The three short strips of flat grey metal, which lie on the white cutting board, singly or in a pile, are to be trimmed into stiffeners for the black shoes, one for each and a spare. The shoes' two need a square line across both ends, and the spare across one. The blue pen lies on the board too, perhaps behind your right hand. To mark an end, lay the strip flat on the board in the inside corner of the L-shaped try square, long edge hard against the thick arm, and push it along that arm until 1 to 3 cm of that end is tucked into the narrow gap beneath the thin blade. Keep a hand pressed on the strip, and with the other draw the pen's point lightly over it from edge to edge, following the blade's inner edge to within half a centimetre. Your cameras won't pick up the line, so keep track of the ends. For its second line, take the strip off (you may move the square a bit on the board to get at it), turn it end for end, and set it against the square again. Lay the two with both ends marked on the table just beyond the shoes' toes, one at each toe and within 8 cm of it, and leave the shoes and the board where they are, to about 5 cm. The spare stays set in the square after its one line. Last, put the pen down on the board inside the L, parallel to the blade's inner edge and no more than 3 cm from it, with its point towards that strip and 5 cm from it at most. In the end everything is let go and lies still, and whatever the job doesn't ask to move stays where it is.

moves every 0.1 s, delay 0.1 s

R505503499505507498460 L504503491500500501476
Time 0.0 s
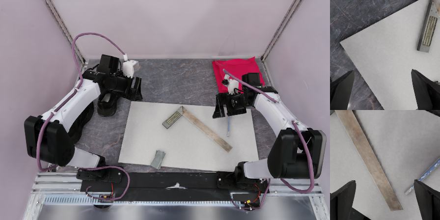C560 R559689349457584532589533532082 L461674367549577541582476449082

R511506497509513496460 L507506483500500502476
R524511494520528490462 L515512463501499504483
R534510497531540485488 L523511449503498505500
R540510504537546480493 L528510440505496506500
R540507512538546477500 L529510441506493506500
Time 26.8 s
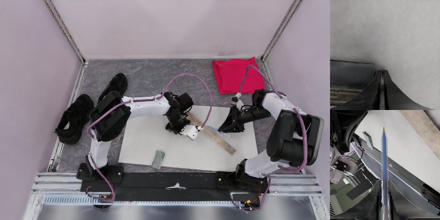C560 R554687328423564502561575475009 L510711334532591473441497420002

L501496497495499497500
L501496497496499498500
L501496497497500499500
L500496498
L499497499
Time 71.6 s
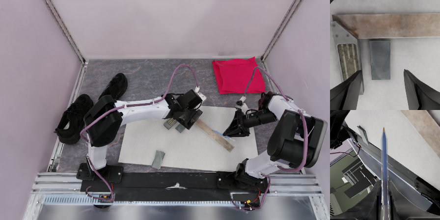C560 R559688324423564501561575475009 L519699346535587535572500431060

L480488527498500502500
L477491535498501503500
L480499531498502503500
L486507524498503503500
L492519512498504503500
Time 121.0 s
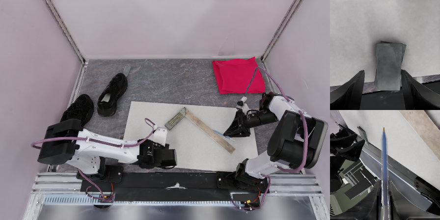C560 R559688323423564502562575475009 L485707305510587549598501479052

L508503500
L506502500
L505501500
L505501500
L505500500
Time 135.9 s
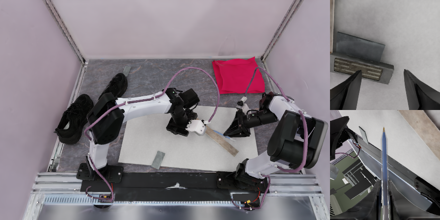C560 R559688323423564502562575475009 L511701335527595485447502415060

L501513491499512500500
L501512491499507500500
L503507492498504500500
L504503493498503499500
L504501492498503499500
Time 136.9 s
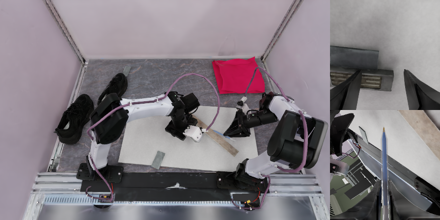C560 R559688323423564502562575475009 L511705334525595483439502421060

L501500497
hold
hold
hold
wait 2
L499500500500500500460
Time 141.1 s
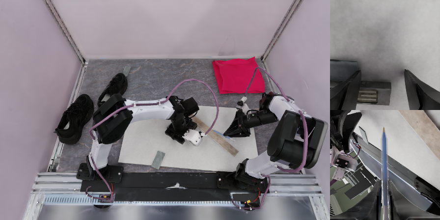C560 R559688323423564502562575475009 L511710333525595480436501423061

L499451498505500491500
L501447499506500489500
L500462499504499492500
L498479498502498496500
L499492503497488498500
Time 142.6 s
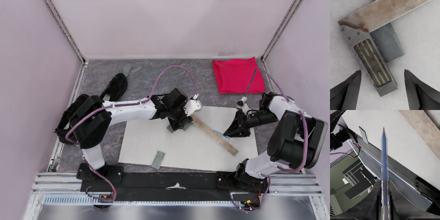C560 R559688323423564502562575475009 L514701349552580529546502411061

L510498525504466487500
L509506515502480493500
L505516508500487498500
L503516505499492499500
L503510504500494499500
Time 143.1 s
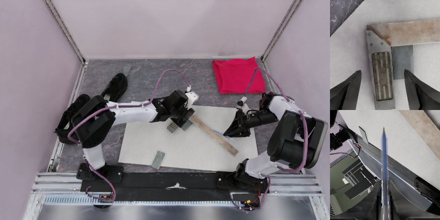C560 R559688323423564502562575475009 L515702353549576543567499425061

L504502504501496498500
L505498505502496497500
L505499505502496497500
L505499504501496497500
L504499503501497498500
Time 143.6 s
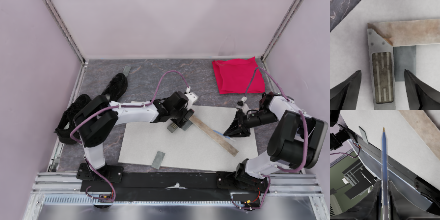C560 R559688323423564502562575475009 L515704354548576544569499427061

L503501502
L502501501
hold
hold
L501498501
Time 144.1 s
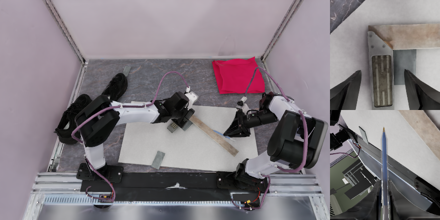C560 R559688323423564502562575475009 L516704354547576545570499429061

L501498501
L501498501
L501498501
L501498501
L501498501
L501498500
R495500503 L501499500
R490500506499501499493 L501501500500499500500
R477501515497501498493 L500504499499498501500
R467502523497501497493 L500508498499498502500
R459502531496503496493 L499510498498498502500
R457500537496505496493 L499511498498498503500
R458499543496507496493 L499510499498498502500
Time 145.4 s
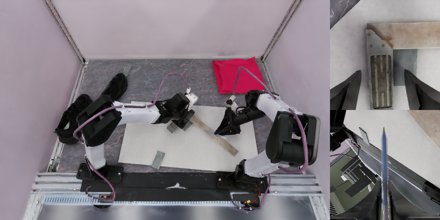C560 R547689327426568494566570472009 L515707354545577545571499429061

R458500544495508496493 L499509499498498502500
R466501538496507496493 L499507499
R474502531497507496493 L499505500
R487502523500506497493 L499504500
R495501517501505497493 L499504500
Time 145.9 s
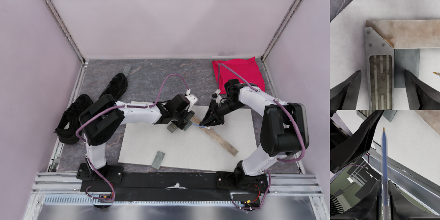C560 R534689336428569491567565465009 L515709353544578544571499430061

R499501513502503498493 L499504500
R500501512503502498493 L499504500
R500501511504501499493 L499504500
R500501510504500499493 L499504500
R500501509504500499493 L498503499
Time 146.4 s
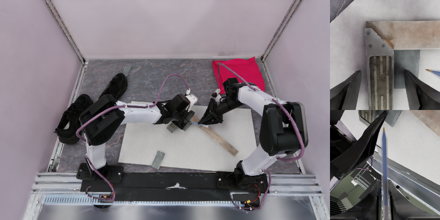C560 R534689338429570492567564462009 L515709354544578544572499430061

R500500506 L498503499
R500500503 L497503499
L497503499
L498503499
L497503499
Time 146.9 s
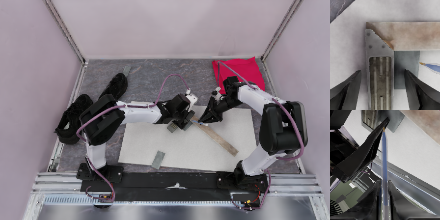C560 R534689340430571495568564464009 L516709354544578544572499431061

L498503499
L498503499
R498502501 L498503499500500502479
R496504502 L498503499500500502479
R494508504 L497503499500500502485
R492511506 L496503498
R493512507 L496503498
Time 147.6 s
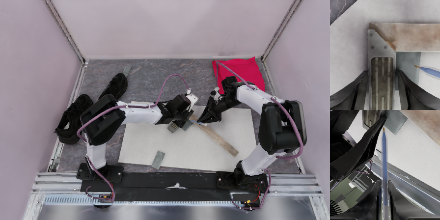C560 R532690340430571494568564464009 L516709354544577545573499431041

R495513507 L496503498
R498511506 L496503497
R499510505 L497503497
R499507503 L497503497
R500505501 L497503497
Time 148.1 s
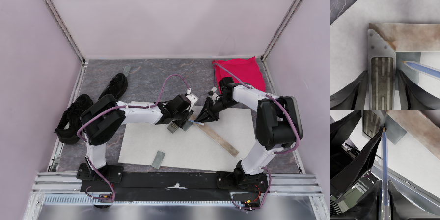C560 R531694343430571494568564464009 L516709354544577545573499431041

R500504500 L497503497
R500503499 L497503497
R500503499 L497503497
R500503498 L497503497
R500503498 L497503497
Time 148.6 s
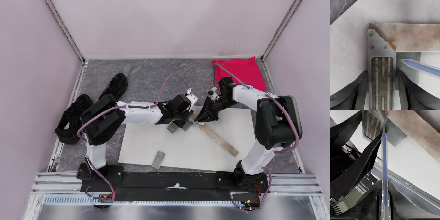C560 R531694343430571495568565464009 L516709354544577545573499431041

R501503498 L497503498
R501502498 L497503498
R501502497 L497502498
R501502497 L497503498
R501501497 L497502498
R501501498 L497502498
L497503498
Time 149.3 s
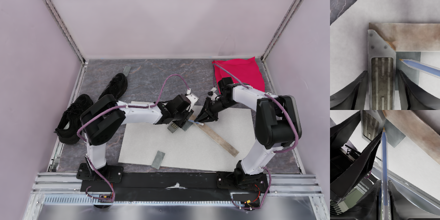C560 R531695343430571495568564464009 L516709354544577545572499431041

L497502498
L497502498
R500500500 L498502498
R500501500 L498502499
R500502502501500499493 L498502500
R500502503502500499493 L499501500
R500503504503500498493
R500503504503500498493
R499504504504499498493
R498503504504499498493
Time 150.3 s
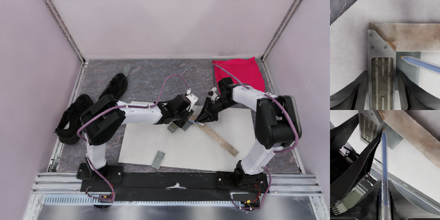C560 R531696344431572496569563465009 L516709354544577545572499431041

R498503503504499498493
R498503503503498498493
R498503503503499497493
R498502504503499497493
R498503504504499497493
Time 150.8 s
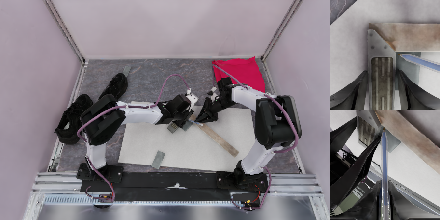C560 R531697344433574496570563466009 L516709354544577545572499431041

R499503505504499497493
R500503505504499496493
R501504505504499496493
R502503505503500496493
R502503504502500497493
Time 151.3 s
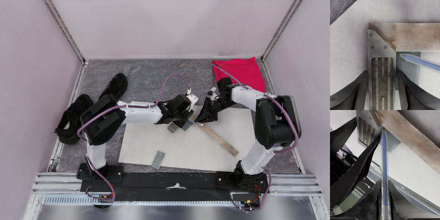C560 R531697344433574496570563467009 L516709354544578545572500431041

R503502503501501497493
R505502502500501497493
R506502500499501496493
R508502499498502496493
R509501498496503496493
R511501497495503496493
R511501496494503496493
R513500494493504496493
R514500493492504496493
R513500493492504496493
R513500492492504496493
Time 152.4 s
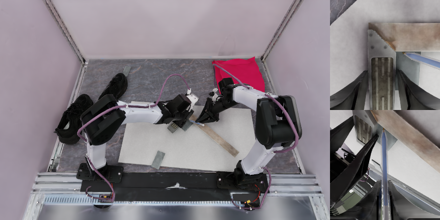C560 R533697343433574495570561462009 L516709354544578545572500431041

R513500492492504496493
R513500491491504496493
R514500491491504496493
R513500490491504496493
R512500490491503495493
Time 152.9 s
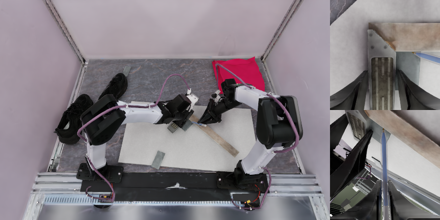C560 R535696341433574493569558457009 L516709354544578545572500431041

R510500491492503496493 L501496502501500498500
R509500492493502496493 L503491503502500497500
R508500492494502496493 L504487504502500496500
R507500493494501496493 L506482504503500495500
R507500494495501496493 L506483504503500495500
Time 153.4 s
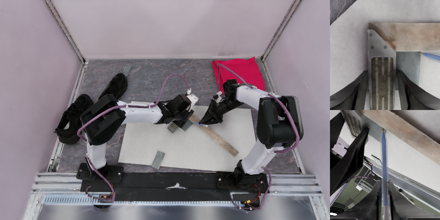C560 R536696341433574492568557454009 L516709354544578545572500431041

R507500494495501496493 L506483504503500495500
R507500494495501496493 L506483504503500495500
R506500494496501496493 L506483504503500495500
R504500497497501497493 L506483504503500496500
R500498502 L506483503503500496500
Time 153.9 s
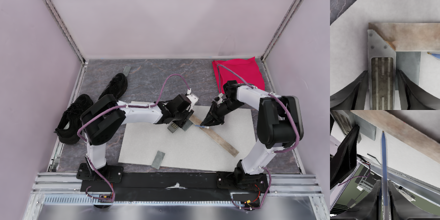C560 R538697338436576488570552451009 L516709354544578545572500431041

R499498504 L505484503502500496500
R499498505 L506484504503500496500
R499498505 L507484506503500495500
R499498505 L510484506504500494500
R499499504 L511485507504500494500
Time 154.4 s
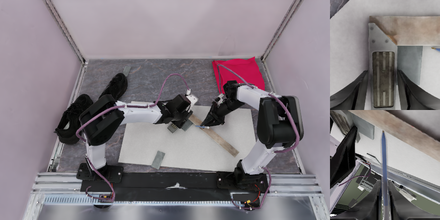C560 R538697338436576487570550450009 L514709353542580544572500431041

R499499504 L511487507504500494500
R499499504 L509490507503500495500
R499499503 L508492506503500496500
R499499503 L506494504502500497500
R499499502 L504496503
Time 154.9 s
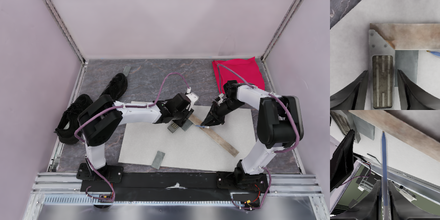C560 R538696338437576488570550450009 L516706354545577546572499431041

R499499501 L503497502
R499499501 L502498501
R499499501 L501499500
R499499501 L500501499
R499499501 L498502498
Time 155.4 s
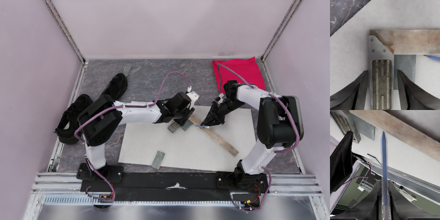C560 R538696338437576488570551450009 L518705355546575547572499431041

L498502498
L498502499
L498502499
L498502499
L498502499
L498502498
L498502498
R499499497 L499499499500500500520
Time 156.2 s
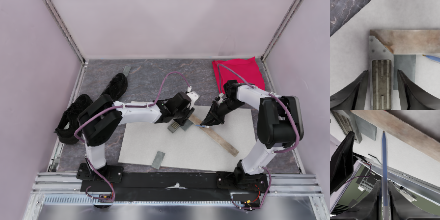C560 R538696339436576488570551450009 L518705355546575547572499431041

R497498496 L499496500500500500520
R496496492 L500487501501500498514
R495494489 L500479503503500496500
R499487486 L502478503503500495500
R502482483500499501493 L503481503503500496500
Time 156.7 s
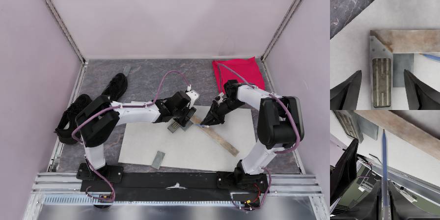C560 R538695339436576491569553451009 L518700355549573548572498430060

R516480474503497503493 L509492495499500500500
R529481467506495505493 L515501489496500503500
R548487458513493509493 L523505481493500506500
R557494451517489512493 L527514473491500508500
R549499453516487513493 L522528470489500512500
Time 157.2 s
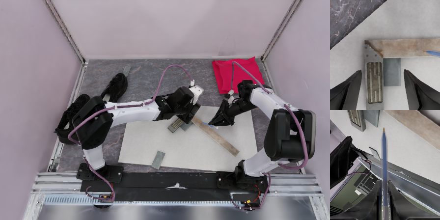C560 R551688333431572503565564459009 L526691352553571546570495428060

R536500457513485512493 L514538471488498514500
R514499467509485510493 L503542481490496515500
R501500473503488508493 L497542489492496514500
R494501479499491506493 L492540494494496512500
R492501482496494505493 L491537497496496510500
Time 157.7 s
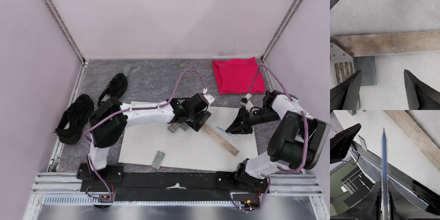C560 R562687327426567508564573475009 L531698345546580538569495428060

R492501484495496505493 L493531498497497508500
R493501485494497505493 L494527499498497507500
R494501487494498504493 L495525499498497507500
R496500492496499502493 L495522499499497506500
R498499496 L495521500499497506500
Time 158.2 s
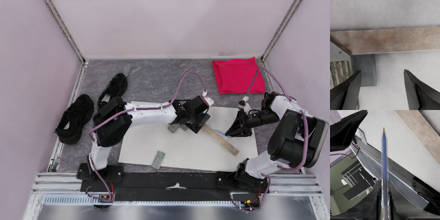C560 R561688323423564502562575475009 L530703344542583536570496429060

L496519500499497505500
L496519500499498505500
L496519500499498505500
L496517499499498505500
L498510499500498503500
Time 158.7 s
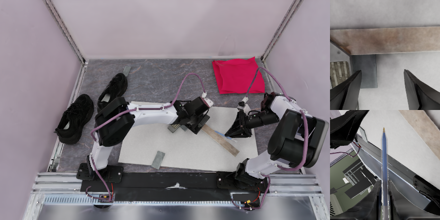C560 R560688323423564502561575474009 L529707344539585536571498430060

L500502500
L501497501
L501497501
L501498501
L501498501
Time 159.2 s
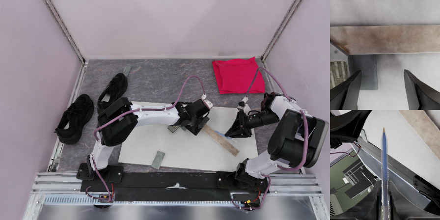C560 R560688323423564502561575475009 L529708344537585537572499430060

hold
hold
L501498500
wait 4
L499498503
L498499505500499500500
L494499510500498499500
L492498514500496499500
L489499519500495500500
L486499523500494500500
L486499522500494500500
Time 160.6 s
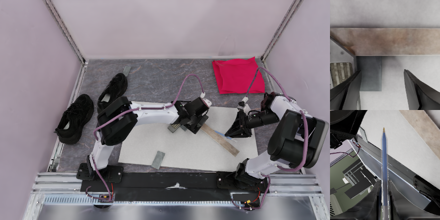C560 R560687323423564502561575475009 L527708347536585538574499433060

L487499520500495500500
L490499516500496500500
L491499513500497500500
L494500508
L495502505
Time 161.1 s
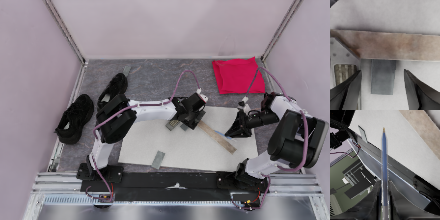C560 R560688323423564502561575475009 L525708351535585539576498436060

L496504502500500501500
L497507499500500502500
L498508498499501502500
L498510496499501503500
L497510497
L497510498
L496510499
L496510499
L496510499
L496510499
L496509499
L497507499
L497504500
L498502500
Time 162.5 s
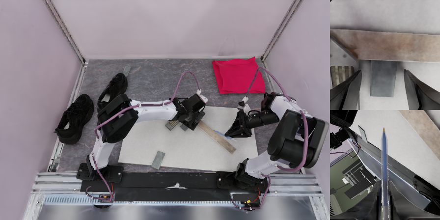C560 R560688323423564502561575475009 L525710350534586538576499436060

L498501500
L498501500
L498501500
L498501500
L498501500
L498501500
L498501500
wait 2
L498501499
L499501499500500501463
L498501499500500501463
L499501499500501500474
L500500500500501499485
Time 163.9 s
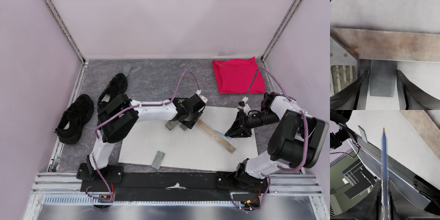C560 R560688323423564502561575475009 L524710351533586539577500436038

L500500499500501499485
L501500499500501499485
L500499497
L498498496
L494496492
L490493489
L487484484
L485474479
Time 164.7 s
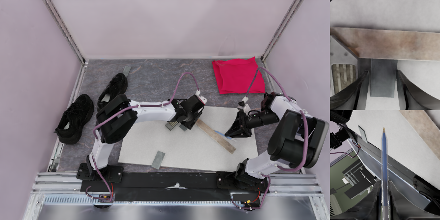C560 R560688323423564502561575475009 L523710350534585539576500435038

L488462478
L493450481
L499451488500491496490
L502458493501482495490
L506468497501465494490
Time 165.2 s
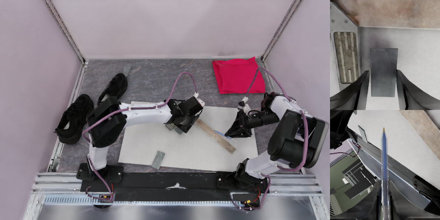C560 R560688323423564502561575475009 L518703342528588537577503436037

L506476497501450494490
L505482498501437494490
L503491498501430495490
L496501497500429498490
L491504496501431499490
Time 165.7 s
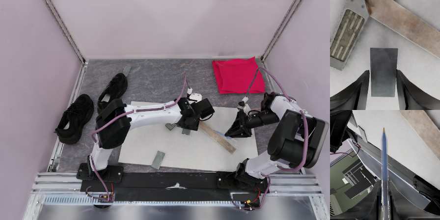C560 R560688323423564502561575475009 L522699341508588547599499485037

L488508497502445500490
L487513498503458500490
L488515499503473500490
L493516500503483500490
L497512502503490499490
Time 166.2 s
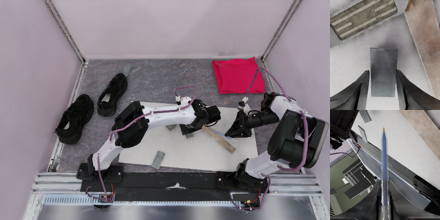C560 R560688323423564502561575475009 L520706339483588544593500537037

L497511501503494500490
L498508502503496500490
L499504502503496500490
L499501502503497500490
L498500502503497501490
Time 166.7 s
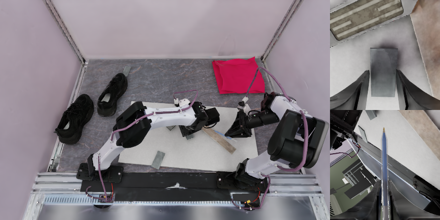C560 R560688323423564502561575475009 L520709339482588543591499541037

L497500502502497501490
L497500501502497501490
L497500501502498501490
L497500500
L497500499
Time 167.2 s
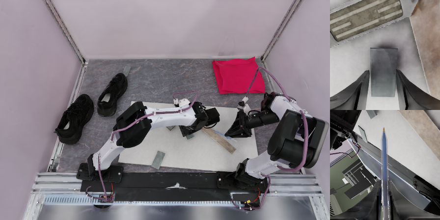C560 R560688323423564502561575475009 L520709340481588545590497543037

L497500499
L498500499
L498500499
hold
hold
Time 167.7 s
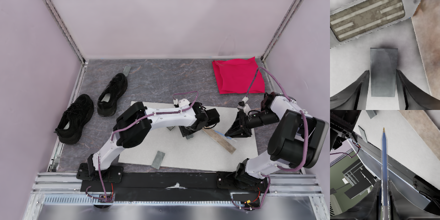C560 R560688323423564502561575475009 L520709340480587545590498544037

hold
L500501500500500500524
L500503500500500500524
L500500500500500500521
L500498500
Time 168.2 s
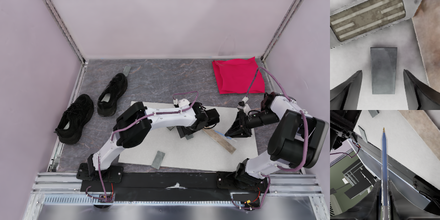C560 R560688323423564502561575475009 L519709340480587545590498544059

L501484500
L501470500
L502462500
L505458501
L504467501501508497500
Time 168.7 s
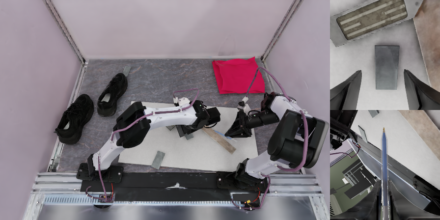C560 R560688323423564502561575475009 L519705340478587544590501543060

L503475500501515498500
L506479501501533497500
L510480502501549496500
L516480503502562494500
L525479505502569491500
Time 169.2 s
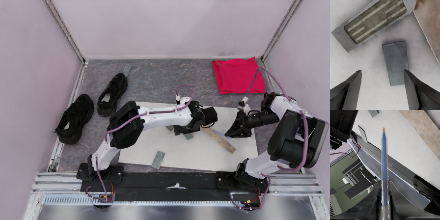C560 R560688323423564502561575475009 L514704338488587547599508510060

L530480505501573490500
L533481505501576489500
L532481506501577489500
L530480505501578489500
L530479502501579488500
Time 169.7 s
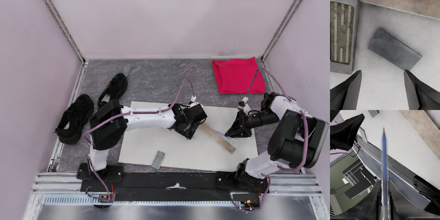C560 R560688323423564502561575475009 L516705337521590537580506440060

L528478499501579488500
L525479496501580487500
L522479494501580487500
L521480493500580488500
L521482494499580488500
